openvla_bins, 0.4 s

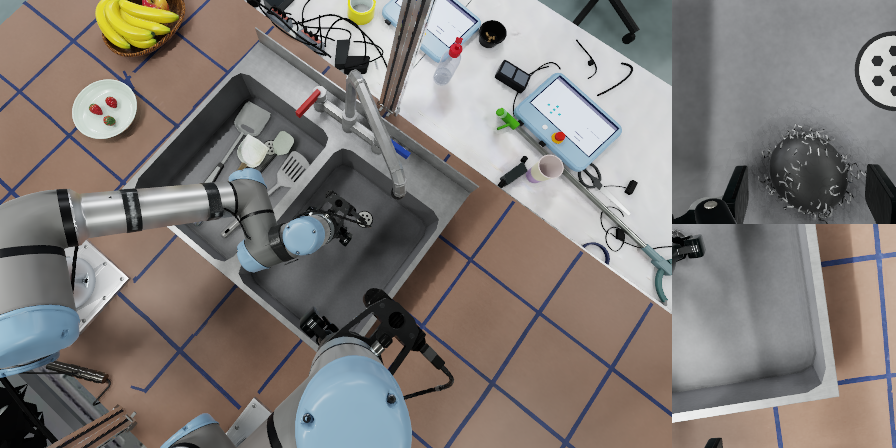R 12 192 521, 0 19 98, 70 70 -13, 88. L -3 -3 954, 21 -9 97, 79 61 -11, 66. Camera 976, -1 -18 -98

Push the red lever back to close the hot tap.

128 128 128 128 128 128 254 117 87 74 133 132 138 74
